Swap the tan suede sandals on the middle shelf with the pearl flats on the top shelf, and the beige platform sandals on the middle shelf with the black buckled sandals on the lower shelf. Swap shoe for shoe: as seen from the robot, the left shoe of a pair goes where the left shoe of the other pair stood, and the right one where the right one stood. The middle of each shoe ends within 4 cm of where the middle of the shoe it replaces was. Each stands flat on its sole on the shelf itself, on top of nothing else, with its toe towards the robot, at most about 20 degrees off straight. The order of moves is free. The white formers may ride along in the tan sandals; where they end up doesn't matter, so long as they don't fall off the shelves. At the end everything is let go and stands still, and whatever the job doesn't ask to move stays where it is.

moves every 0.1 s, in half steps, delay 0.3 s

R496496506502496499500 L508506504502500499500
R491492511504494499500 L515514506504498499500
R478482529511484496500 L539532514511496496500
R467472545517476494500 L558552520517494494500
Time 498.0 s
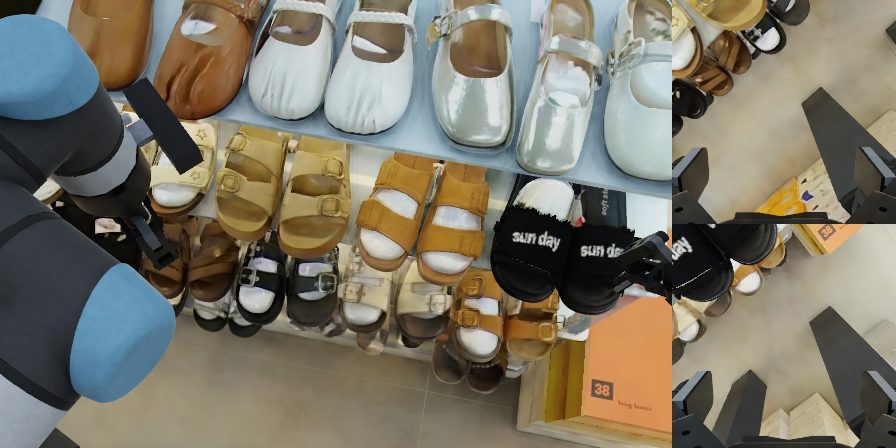C569 R581670288497600498561500421085 L446667314500600499559499419085

R450456570526464491500 L590578533526490491500
R434442591534452488500 L616600541534488488500
R421430608540444486500 L638618545541484484500
R410422620545438484500 L654628548547482482500
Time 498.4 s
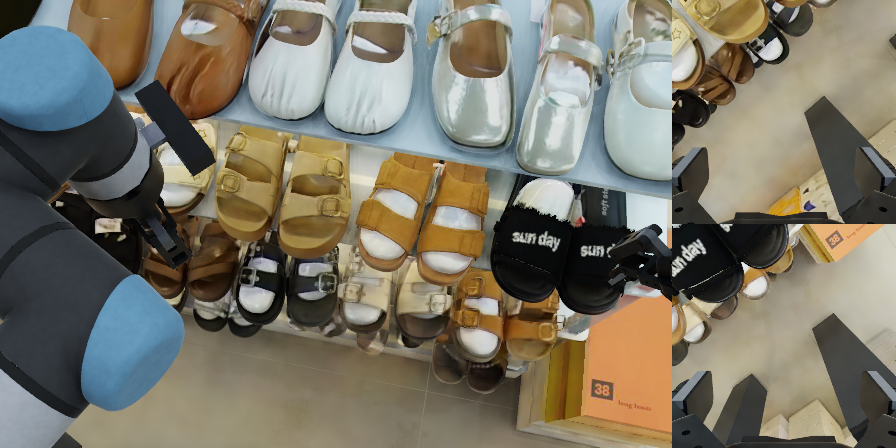C569 R578667292498600503567503426085 L451671316502600504560502420085

R406420626547438482500 L658630547547480477500
R403420631549440481500 L659628544548478475500
R404424633548442479500 L656622541548476473500
R405426634548446479500 L651618539545474472500
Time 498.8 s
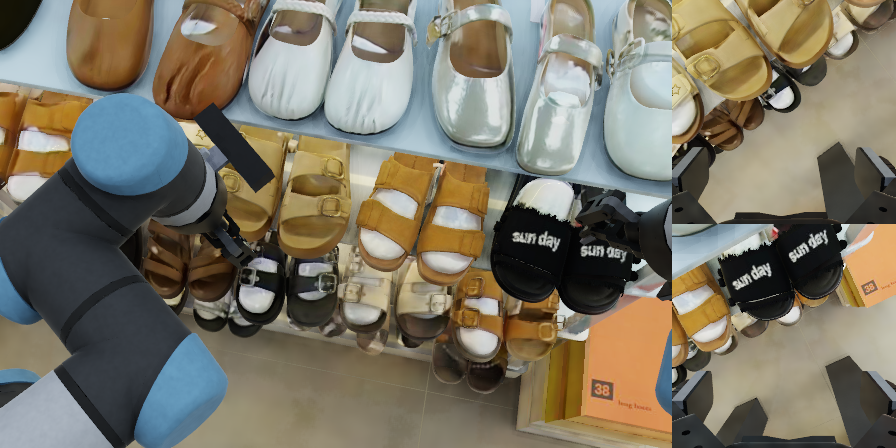C569 R569659305502598520582510444085 L468685323507597522565512425085

R404430639548448479500 L650612543542468469500
R403432641550448479500 L650606550539464465500
R402436644550450479500 L652602560535458460500
R400438647552452478500 L654598567531454455500
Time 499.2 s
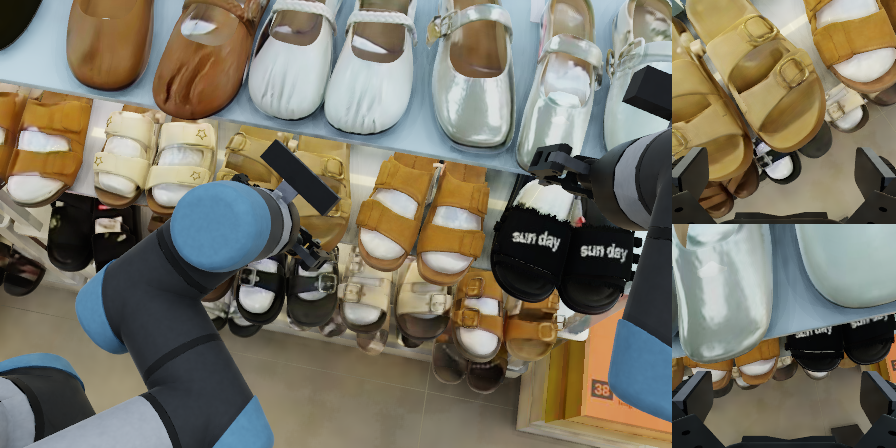C569 R558649321503592540594511467085 L488699328515590542574518436085

R409444635548458479500 L639588566527456455500
R417450622542464481500 L627580562523460456500
R435462594533474484500 L598562551517468464500
R450472570526480489500 L574548538512476473500
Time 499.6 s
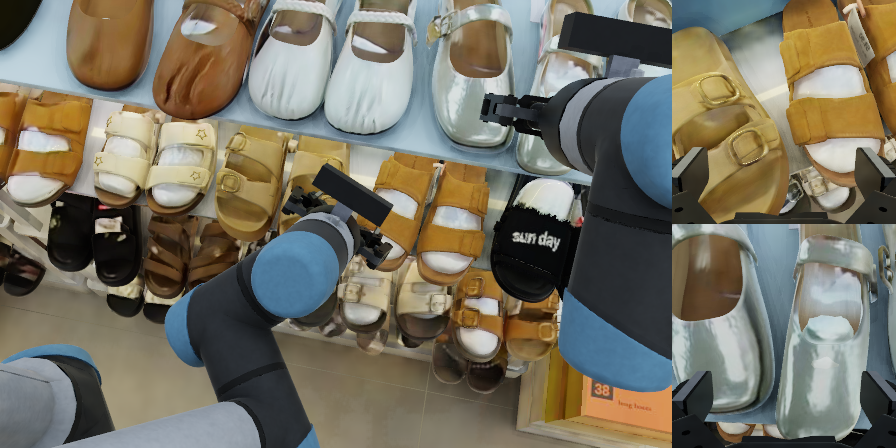C569 R547641339501581559599506489085 L506711336520579557587512452085

R467484545516488492500 L546532524507484483500
R479492526509492495500 L526520514505490490500
R488496515503496497500 L513512508502494495500
R494500506 L505506502
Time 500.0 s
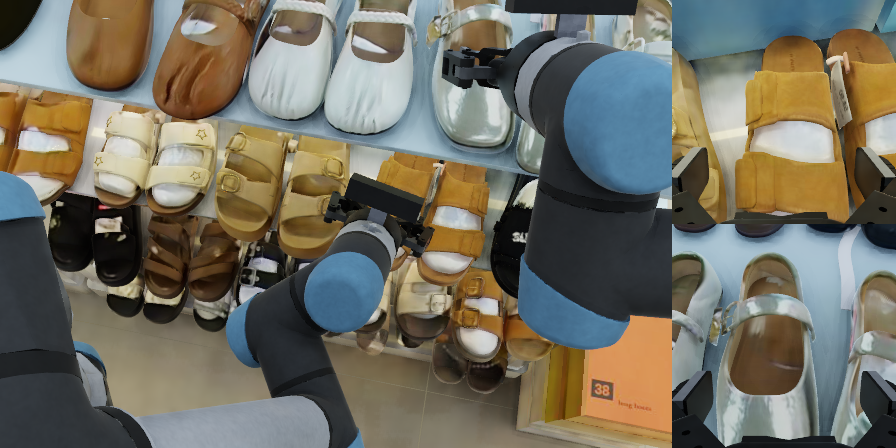C569 R539637350499572569600501500085 L518718342523572566593502464085

R497502503 L503504501
hold
hold
hold
